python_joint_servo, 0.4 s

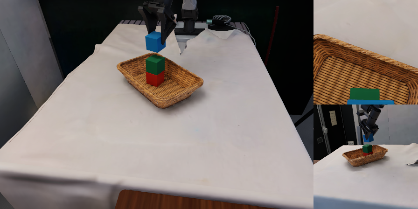R joints -9 116 107 -43 11 14, 494 -97 166, 56 -28 -78, -44 -90 0, 44. Camera 1209 17 453, -77 -14 -62, -15 99 -3
arm.servo_j([-0.153, 2.031, 1.860, -0.744, 0.186, 0.236])
arm.gripper.move(0.044)

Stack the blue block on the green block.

arm.servo_j([-0.152, 2.056, 1.857, -0.718, 0.187, 0.237])
arm.gripper.move(0.030)
